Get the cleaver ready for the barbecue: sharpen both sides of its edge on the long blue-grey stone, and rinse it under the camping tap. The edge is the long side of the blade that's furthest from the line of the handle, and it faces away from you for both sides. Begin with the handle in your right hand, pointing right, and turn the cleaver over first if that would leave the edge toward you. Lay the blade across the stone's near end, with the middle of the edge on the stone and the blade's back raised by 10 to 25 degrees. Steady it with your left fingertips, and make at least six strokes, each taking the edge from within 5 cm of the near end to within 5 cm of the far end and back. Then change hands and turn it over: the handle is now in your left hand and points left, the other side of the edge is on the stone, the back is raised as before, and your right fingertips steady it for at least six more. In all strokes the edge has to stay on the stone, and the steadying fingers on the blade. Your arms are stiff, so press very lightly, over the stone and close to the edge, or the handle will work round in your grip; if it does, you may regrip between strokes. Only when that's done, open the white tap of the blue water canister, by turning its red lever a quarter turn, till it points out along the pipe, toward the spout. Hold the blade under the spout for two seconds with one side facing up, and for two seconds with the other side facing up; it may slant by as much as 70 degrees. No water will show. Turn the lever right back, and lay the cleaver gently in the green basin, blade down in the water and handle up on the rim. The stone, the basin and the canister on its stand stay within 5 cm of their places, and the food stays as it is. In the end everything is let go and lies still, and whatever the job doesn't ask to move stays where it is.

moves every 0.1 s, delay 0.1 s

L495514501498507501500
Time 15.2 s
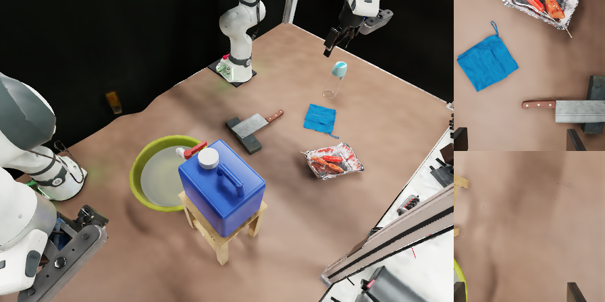C556 R432639280503600500440501420088e345586361 L599642452492600503421495439089e532584544

L491528502496514502500
L490529502496514502500
L485535505495517502500
L482536507493520502500
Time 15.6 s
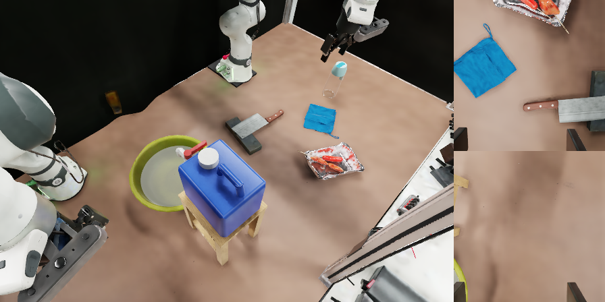C556 R432639280503600500440501420088e345586361 L598649451490600503415493448089e532584544

L482528507493517501500
L480531509493518502490
L479534509492520501490
L481528508493517501492
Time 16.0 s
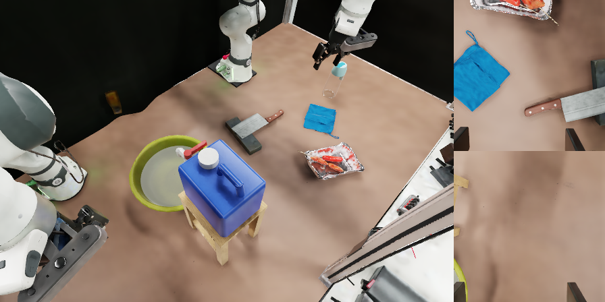C556 R432639280503600500440501420088e345586361 L595660452489599500407490464082e529584547

L479532509492518501496
L478535509492520502495
L480529508493517502500
L479532509492518501495
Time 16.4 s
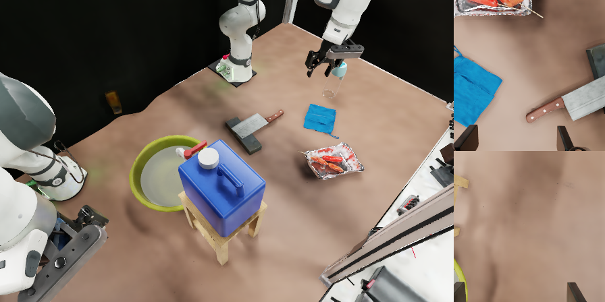C556 R432639280503600500440501420088e345586361 L591671454487599497403487482074e527583550

L478534509491519501495
L479529508492517501500
L478532510492518501495
L477533510492520501495
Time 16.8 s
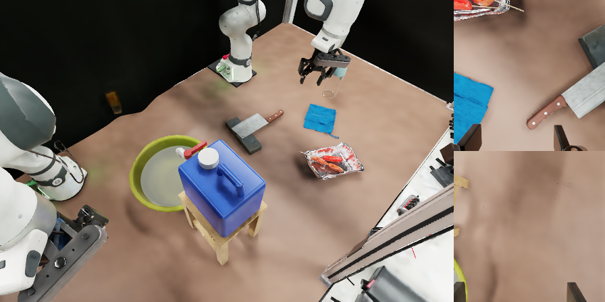C556 R432639280503600500440501420088e345586361 L587681455485599494401485500068e526583552

L479529508492518501495
L477531509492518501494
L477533509491519500494
L478529509492517500495
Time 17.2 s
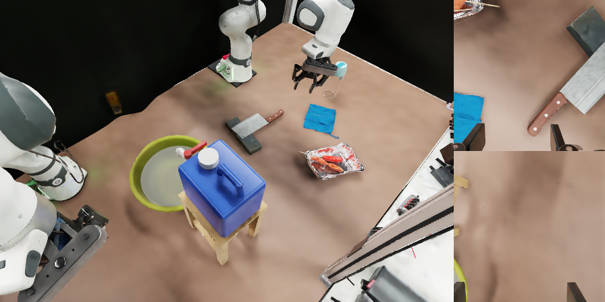C556 R432639280503600500440501420088e345586361 L582692457483598492403485518060e525583553

L477531510492518500500
L476532511492519500500
L478528510492517500500
L477531511492518500500
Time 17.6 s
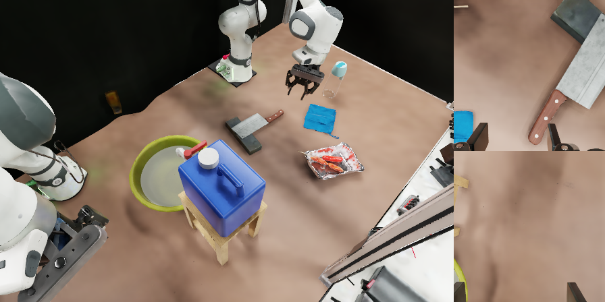C556 R432639280503600500440501420088e345586361 L577703460481598489408486536057e526583553

L476533511492519500500
L478529510492517500500
L477532510493518499500
L477535510493519499500
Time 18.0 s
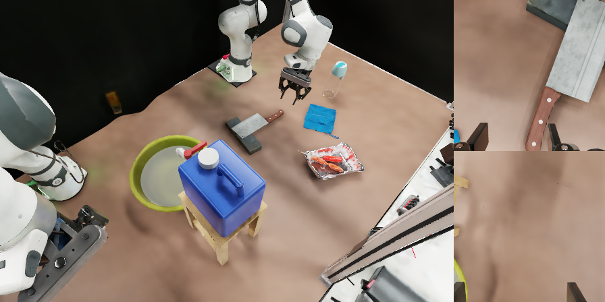C556 R432639280503600500440501420088e345586361 L571713464479597487416489553057e526583553

L479532508493517499500
L479534508494516499500
L481533507495515499500
L482531506495513499500
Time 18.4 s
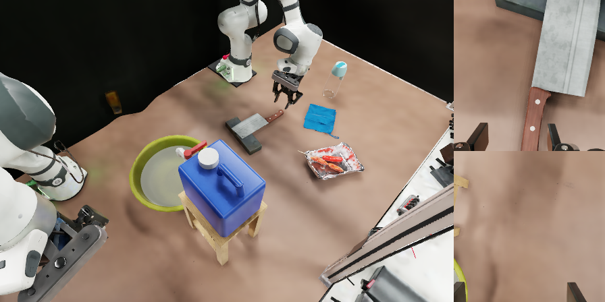C556 R432639280503600500440501420088e345586361 L566723467478596485426494567057e527583551

L487523504496510499500
L490520502497507499500
L492517500498505499500
L493516498498504499500
